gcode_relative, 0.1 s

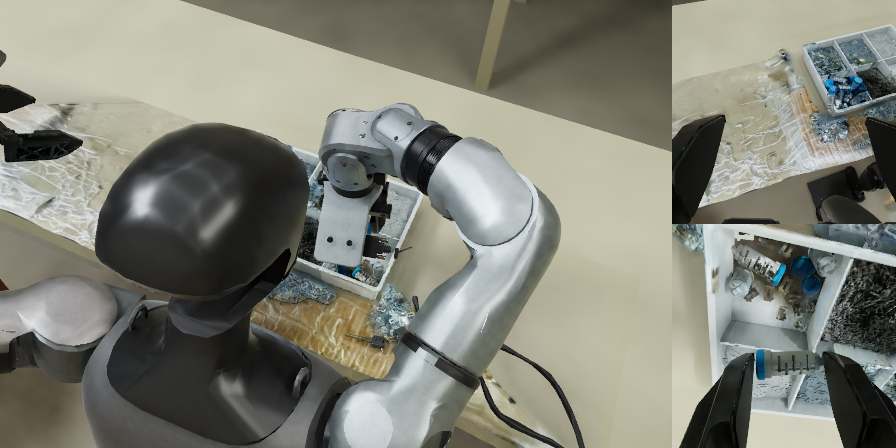R 270 -6 73, 15 0 -99, -17 99 -2, 37. L 151 282 237, 76 -30 -58, -34 -94 3, 82. Camera -150 -168 715, 52 23 -82, 41 -91 0

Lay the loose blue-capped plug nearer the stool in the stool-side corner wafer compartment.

T1 G91 G1 X5.6 Y-1.3 Z-1.1 A0.1 B-1.0 C-1.3 S0.0
